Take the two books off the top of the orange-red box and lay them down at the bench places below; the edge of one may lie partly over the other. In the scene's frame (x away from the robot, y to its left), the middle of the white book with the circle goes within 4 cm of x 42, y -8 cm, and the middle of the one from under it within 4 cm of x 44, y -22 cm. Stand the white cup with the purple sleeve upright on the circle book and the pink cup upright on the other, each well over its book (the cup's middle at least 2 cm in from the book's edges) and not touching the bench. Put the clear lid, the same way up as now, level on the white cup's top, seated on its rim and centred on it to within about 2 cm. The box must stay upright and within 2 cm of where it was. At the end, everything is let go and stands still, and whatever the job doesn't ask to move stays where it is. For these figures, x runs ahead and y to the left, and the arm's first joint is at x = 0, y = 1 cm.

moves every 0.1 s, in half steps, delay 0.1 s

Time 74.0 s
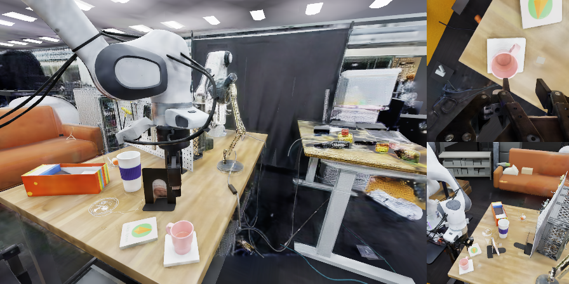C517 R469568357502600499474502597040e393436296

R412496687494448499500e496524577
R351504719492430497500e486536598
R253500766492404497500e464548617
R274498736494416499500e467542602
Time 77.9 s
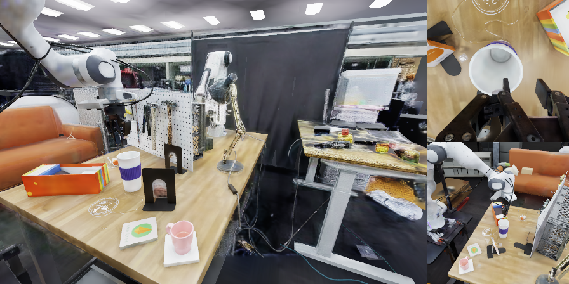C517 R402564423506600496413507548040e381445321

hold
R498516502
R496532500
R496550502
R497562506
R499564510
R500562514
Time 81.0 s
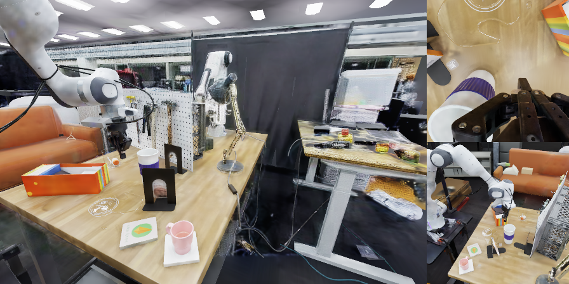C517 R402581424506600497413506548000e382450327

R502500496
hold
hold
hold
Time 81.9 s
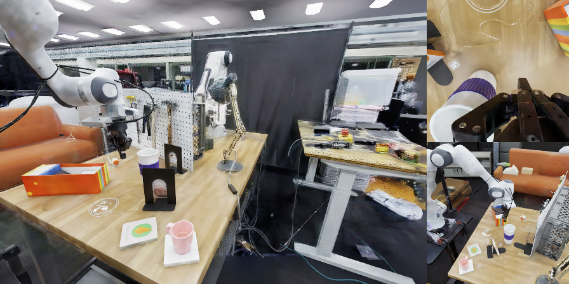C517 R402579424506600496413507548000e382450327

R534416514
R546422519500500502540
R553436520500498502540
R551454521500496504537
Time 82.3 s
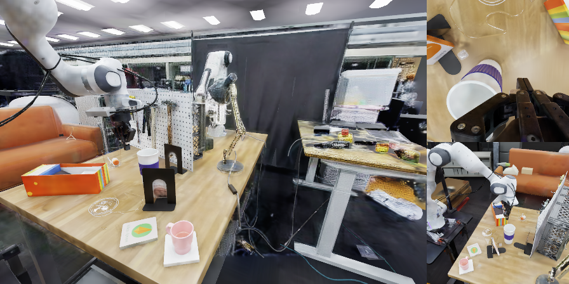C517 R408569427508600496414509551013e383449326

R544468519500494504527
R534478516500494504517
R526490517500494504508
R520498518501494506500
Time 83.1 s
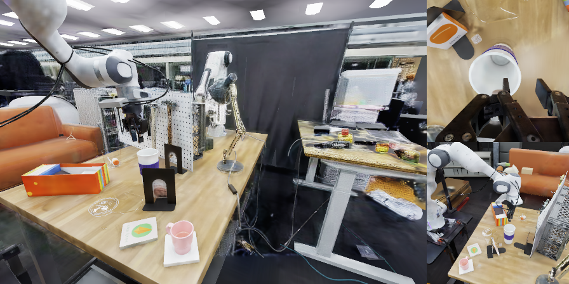C517 R417564431508600496414509551040e386450327

R511508513501494506500
R507508509501494506500
R503506508501494506500
R501504506501494506500
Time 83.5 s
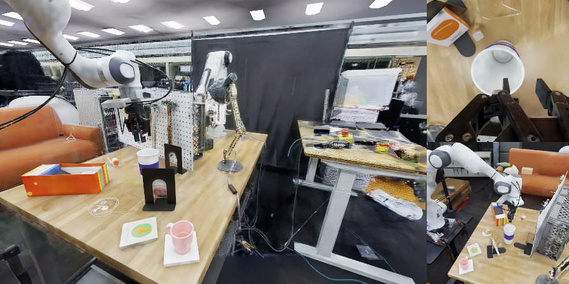C517 R419564432508600496414509551040e386451328

R498502504501494506500
R498502504501494506500
R498502502501494506500
R498502502501496506500
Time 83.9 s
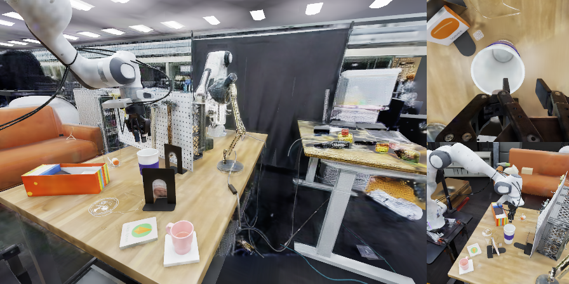C517 R419564432508600496413510549040e387452328

R496502502501498506500
R494502503
R494500503
R494500501
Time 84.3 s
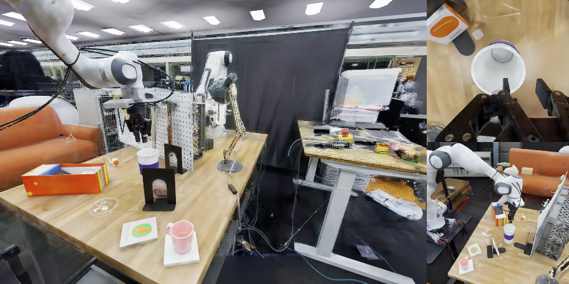C517 R420565433506600496413508548040e387452328

R496500500
hold
hold
hold
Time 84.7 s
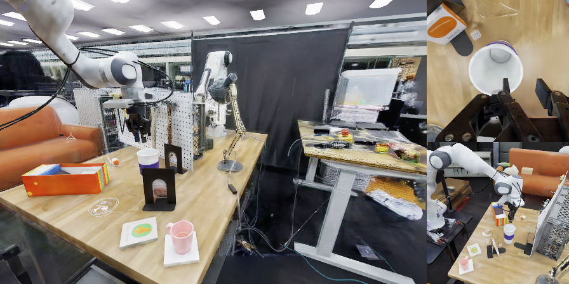C517 R419565433506600496413507548040e387452329

hold
R498516500
R496532500
R496550500
R496558502
R498558504
R500550504
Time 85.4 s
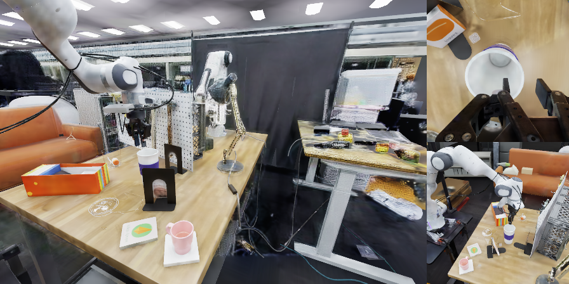C517 R418572432505600494412507548040e388454331

R500540504
R500526502
R500520502506502497500
R500518502506502497500
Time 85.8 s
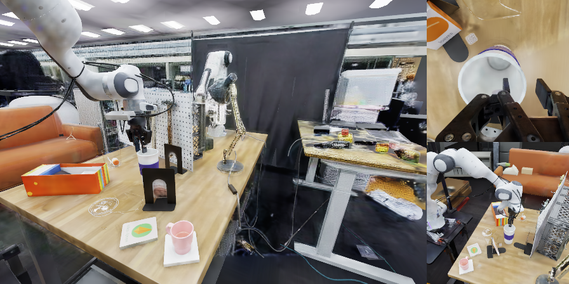C517 R418577432505600494412507548040e388457333

R500520500
R500522498
R500520498
R502518496
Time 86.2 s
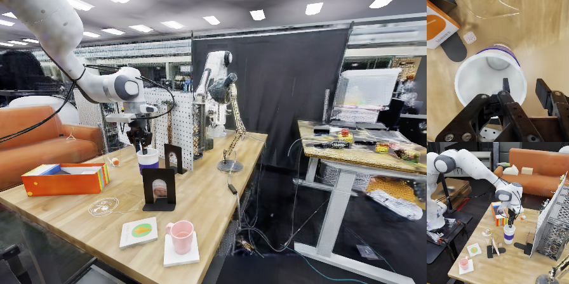C517 R418579433505600495412507548040e388457334

R502512496
R500508496
R500504496
R500504496
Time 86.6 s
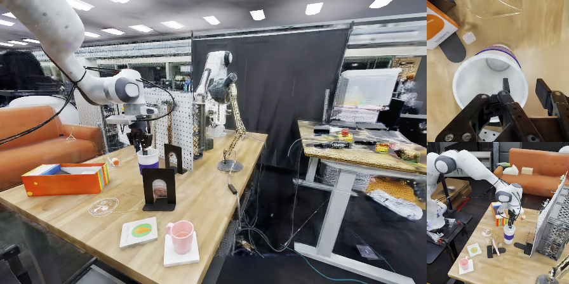C517 R419580433505600495412507548040e389458334

R500504496504502498460
R500504496504502498460
R500502496504502498463
R499500494502502498474
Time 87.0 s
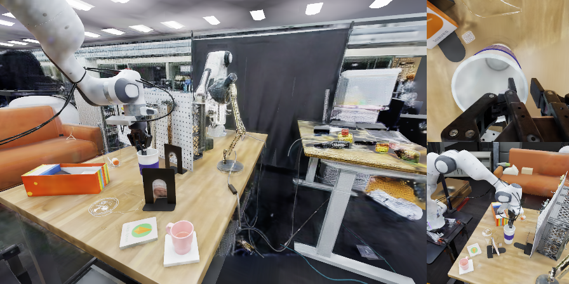C517 R419581433505600496412507548021e389458334

R499496494502502498484
R499494494500502500492
R499494494500500500492
R500494496500500500493
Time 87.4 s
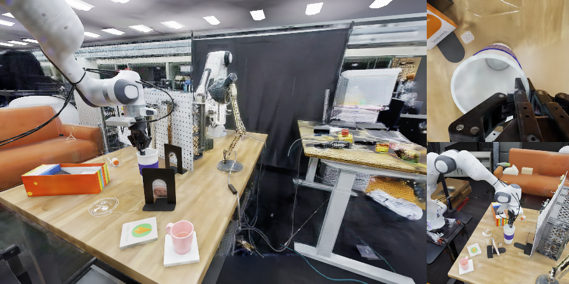C517 R418581433506600497413506549007e388458334

R500494498
R502494500
R502494502
R502496502
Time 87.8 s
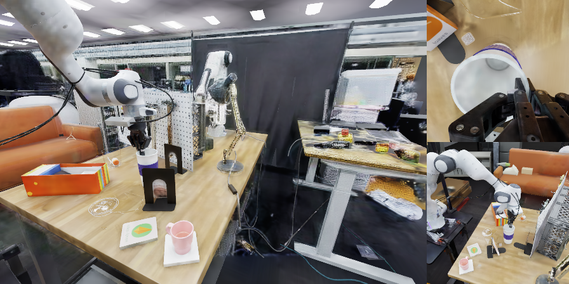C517 R418581432505600497413506549007e388457334

hold
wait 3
R500486500
R500470498
R493454491
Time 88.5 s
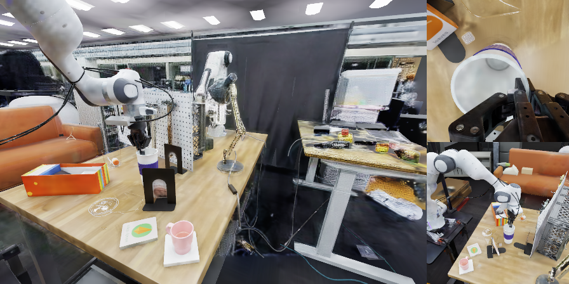C517 R419580433506600497413506549007e388457333

R486442481
R469442457
R453446437
R446456431
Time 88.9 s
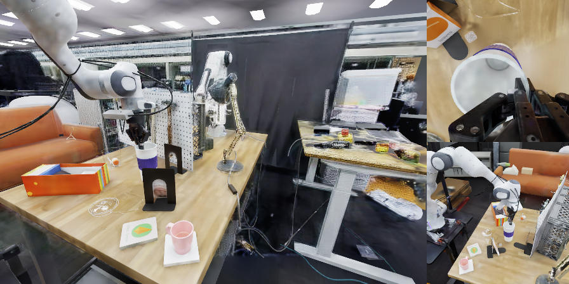C517 R417572430506600498413506549007e387452328

R441468420
R440478414
R442484410
R449488405
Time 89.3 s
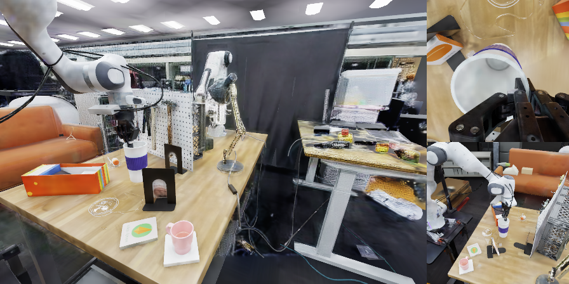C517 R410569421505600496413506549007e384446321

R455488402
R461486402
R473486400
R481484397
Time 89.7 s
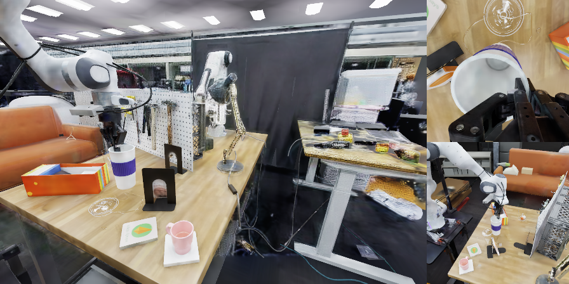C517 R403568406504600495413506549007e381439310

R489484401
R508486403
R524488403
R536490408
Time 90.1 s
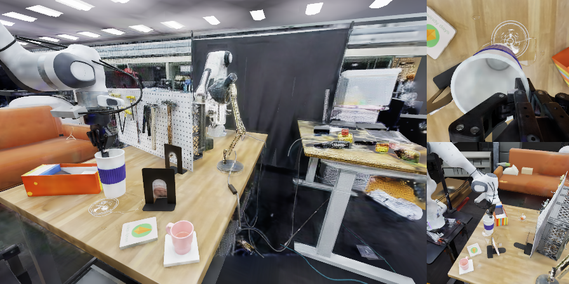C517 R402567391504600495413506550007e379435299

R549494414504496496493
R558496421504494496493
R564496427504494496493
R573498434502494496493
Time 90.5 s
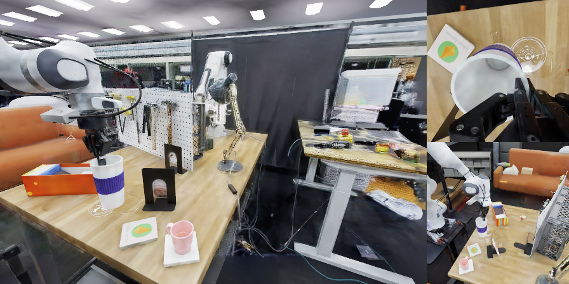C517 R409568378505600495414506551007e379432290

R580500441502492498493
R583500447502492498493
R586504455504492498493
R582506461504492496493
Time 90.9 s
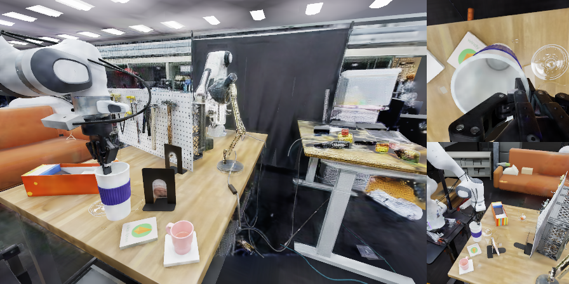C517 R418570369504600495414506551007e380432286

R575508470502492496493
R560504479502492496493
R549508489502492496493
R542514495502492496493
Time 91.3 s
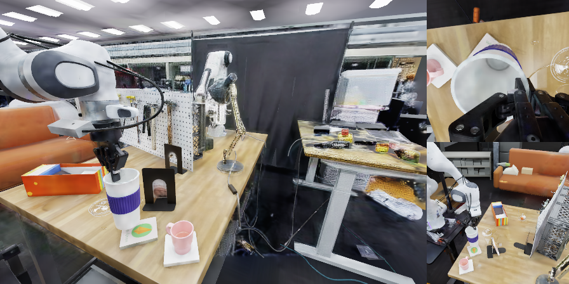C517 R427571363504600496414506551007e381432285

R538518500500492498493
R534516502500492498493
R531518507500494498493
R527520509500494496493
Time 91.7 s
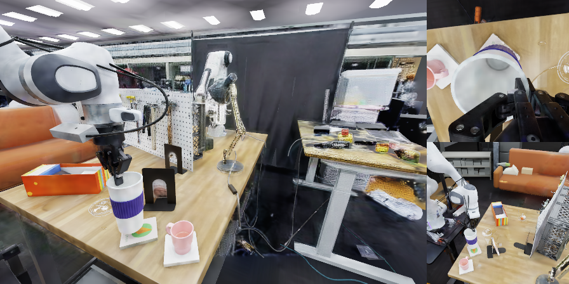C517 R430573361504600497414506551007e382432285

R523522512500494496493
R523520512500494498493
R523520510500494498493
R521520512500494498493
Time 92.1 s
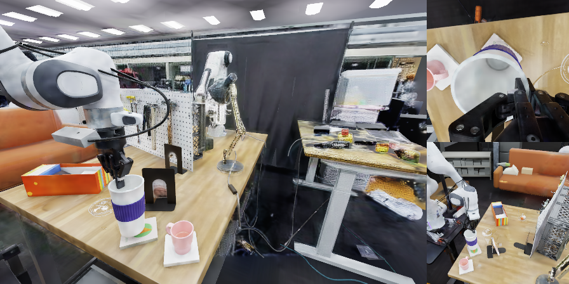C517 R430576360505600497414506551007e383432287

R521514512500494498493
R519510512500494498493
R519506512500494498493
R519504512500494498493
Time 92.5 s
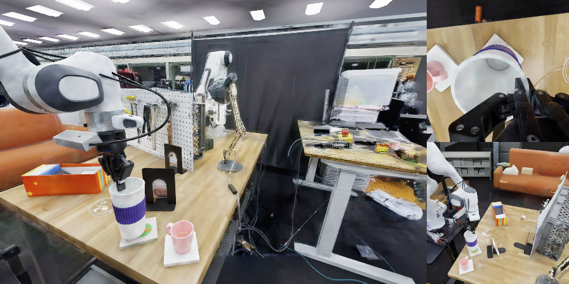C517 R431577360505600496414506551007e384432289

R519502512500494498493
R519502512500494498493
R517502512
R515502512
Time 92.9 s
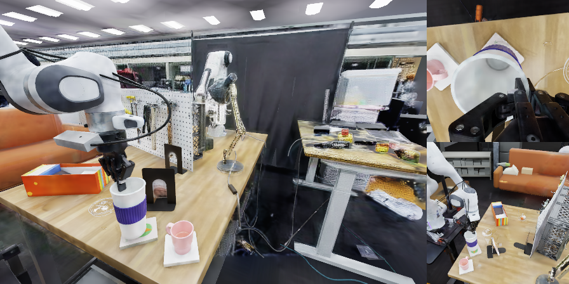C517 R431577360505600497413506550007e384433289

R511502511
R507500507
R502500504
hold
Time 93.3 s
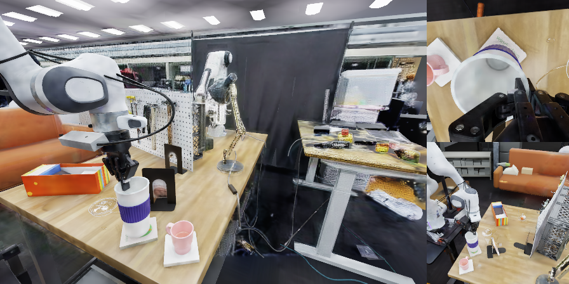C517 R433578362506600497413507548007e385433291

hold
R498498496
R498498496
R498498496
R498498496
R498498496
R498498496
R498498496
R498498496
R498498496
R498498496
R498498496
R498498496
R498498496500500500527
R498498496500500500527
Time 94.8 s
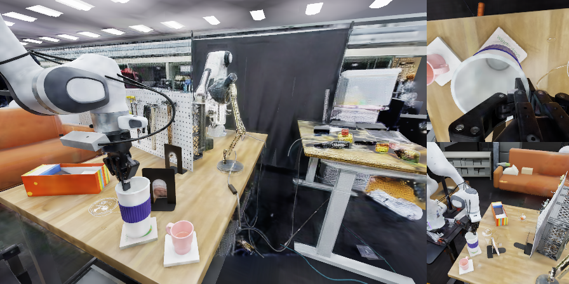C517 R433578362506600496413507548008e385433291

R498498498500500500525
R498498498500500500515
R498500498500500500506
hold
